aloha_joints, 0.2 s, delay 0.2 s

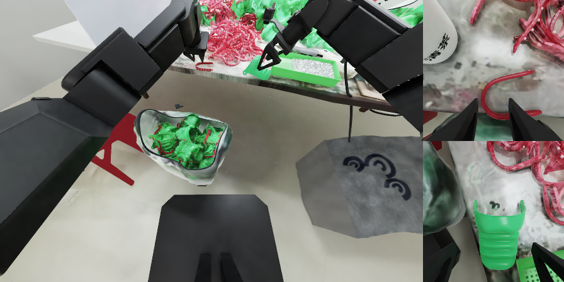R joints -76 34 63 -64 -79 30 76, 707 -182 56, 25 40 -88, 83 -55 -2, 88. L joints 71 -10 -54 59 48 26 -82, 771 76 34, 43 -9 -90, -21 -98 0, 35. Torso joints 200. Base. Camera 222 24 290, 51 -1 -86, 0 -100 1
[1.238, -0.168, -0.948, 1.036, 0.846, 0.453, -1.425, 0.35, -1.323, 0.596, 1.102, -1.115, -1.372, 0.530, 1.322, 0.88, 0.200, 0.000, 0.000, 0.000]

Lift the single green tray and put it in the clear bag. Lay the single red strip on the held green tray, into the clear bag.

[1.239, -0.175, -0.968, 1.036, 0.879, 0.472, -1.396, 0.36, -1.331, 0.603, 1.133, -1.115, -1.373, 0.527, 1.289, 0.88, 0.200, 0.000, 0.000, 0.000]
